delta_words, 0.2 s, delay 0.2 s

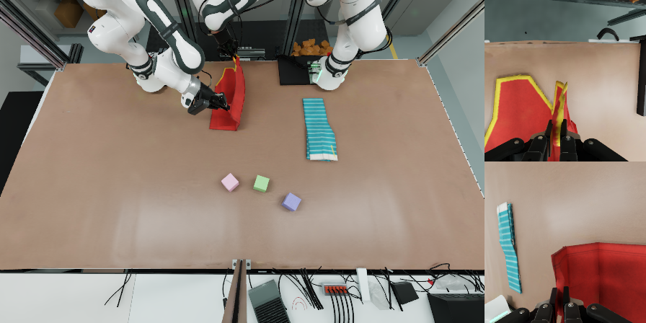R -88 783 556, 70 72 -3, -72 70 6, 10. L -61 809 916, 39 92 -4, 92 -39 -4, 12. Camera 937, -1 94 33, 100 2 0

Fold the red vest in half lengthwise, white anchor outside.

R left 88 down 54 away 4 tipnear 1 cw 1 tipright 11 close 10 L left 62 down 51 away 16 tipaway 3 cw 4 tipright 7 close 12
